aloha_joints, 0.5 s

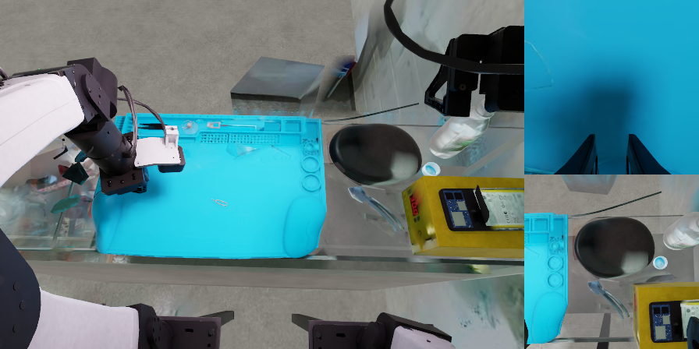R joints -13 77 98 -84 -7 -11, 275 -225 303, 46 1 -89, -1 -100 -2, 98. L joints 13 96 61 -57 -1 83, 267 243 48, -4 0 -100, -94 -34 3, 21. Camera 64 5 550, 41 1 -91, 3 -100 0
[0.229, 1.679, 1.070, -0.999, -0.009, 1.450, 0.22, -0.235, 1.345, 1.709, -1.466, -0.121, -0.190, 1.00]

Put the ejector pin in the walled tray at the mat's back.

[-0.080, 1.576, 0.986, -0.985, -0.003, 1.479, 0.21, -0.235, 1.345, 1.709, -1.466, -0.121, -0.190, 1.00]
